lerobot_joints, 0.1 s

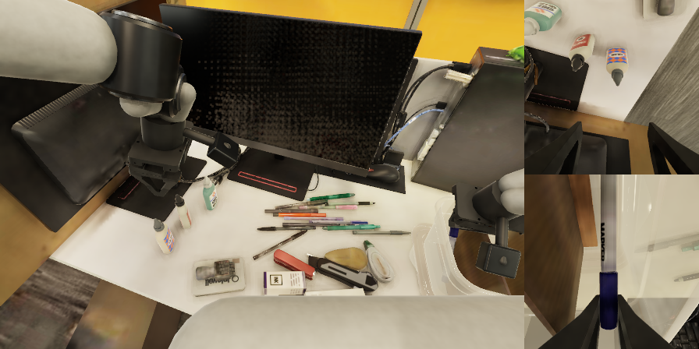R joints -65 98 -81 -127 -62 -30 -36, 341 -319 113, 28 -6 -96, 29 96 3, 13. L joints -116 59 -108 -123 18 47 -64, 360 224 219, 1 26 -97, -100 3 0, 55. Torso joints 560. Base. Camera 61 60 538, 69 0 -72, 0 -100 0
{"right_j1.pos": -64.6, "right_j2.pos": 98.4, "right_j3.pos": -81.4, "right_j4.pos": -126.9, "right_j5.pos": -61.5, "right_j6.pos": -29.7, "right_j7.pos": -35.9, "right_grip.pos": 15, "left_j1.pos": -115.6, "left_j2.pos": 58.5, "left_j3.pos": -108.0, "left_j4.pos": -122.6, "left_j5.pos": 18.2, "left_j6.pos": 47.3, "left_j7.pos": -64.4, "left_grip.pos": 61, "t1.pos": 560.0, "forward.pos": 0.0, "left.pos": 0.0, "turn_left.pos": 0.0}

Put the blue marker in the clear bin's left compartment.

{"right_j1.pos": -63.7, "right_j2.pos": 97.7, "right_j3.pos": -81.7, "right_j4.pos": -126.4, "right_j5.pos": -62.5, "right_j6.pos": -28.7, "right_j7.pos": -35.3, "right_grip.pos": 9, "left_j1.pos": -115.6, "left_j2.pos": 58.5, "left_j3.pos": -108.0, "left_j4.pos": -122.6, "left_j5.pos": 18.2, "left_j6.pos": 47.3, "left_j7.pos": -64.4, "left_grip.pos": 62, "t1.pos": 560.0, "forward.pos": 0.0, "left.pos": 0.0, "turn_left.pos": 0.0}
